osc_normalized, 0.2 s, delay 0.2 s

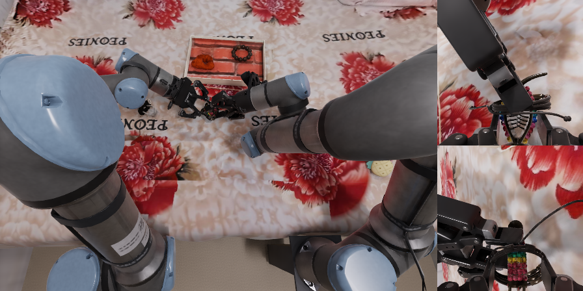R 493 16 62, 10 80 -60, -10 -59 -80, 52. L 509 34 51, -13 -76 -64, -79 47 -40, 43. Camera 72 5 737, 39 -1 -92, -1 -100 1

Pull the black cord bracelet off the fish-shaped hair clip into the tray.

[-0.002, -0.013, 0.018, -0.013, -0.028, 0.020, -0.56, 0.002, 0.000, 0.000, 0.001, -0.003, -0.003, 0.93]
